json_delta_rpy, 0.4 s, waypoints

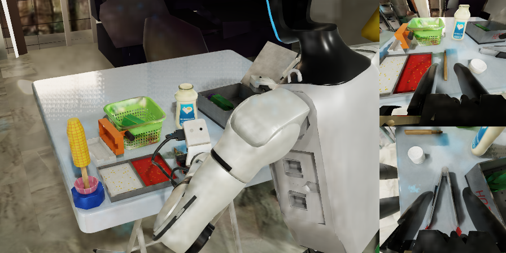R 254 -247 44, 38 50 -78, 80 -60 1, 65. L 275 -7 52, 79 -49 -37, -53 -85 1, 25. Camera -261 594 571, 58 -66 -48, -75 -66 0

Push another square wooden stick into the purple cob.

{"right": {"position": {"x": -1.3, "y": 0.4, "z": 10.9}, "rotation": {"roll": -13.7, "pitch": 11.5, "yaw": -1.7}, "grip": 0.85}, "left": {"position": {"x": 0.0, "y": -0.4, "z": -0.1}, "rotation": {"roll": 0.0, "pitch": 0.3, "yaw": -0.3}}}
